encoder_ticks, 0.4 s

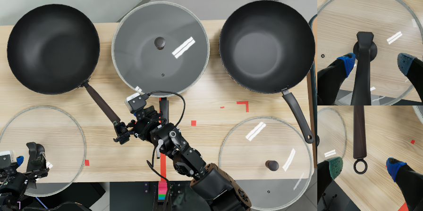R joints 29 3 -47 73 50 -10 -51, 317 106 140, 27 63 -73, 45 -75 -48, 66. L joints 27 -36 -33 78 -41 -25 41, 202 420 98, 56 8 -83, 17 -99 2, 65. Camera 294 -9 851, 9 1 -100, -2 -100 -2
2378,2077,1516,2873,2622,1937,1467,66,2351,1634,1668,2935,1586,1767,2515,65

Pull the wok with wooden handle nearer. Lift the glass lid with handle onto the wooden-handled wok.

2416,2058,1472,2823,2665,1933,1506,66,2381,1613,1661,2912,1580,1746,2475,66
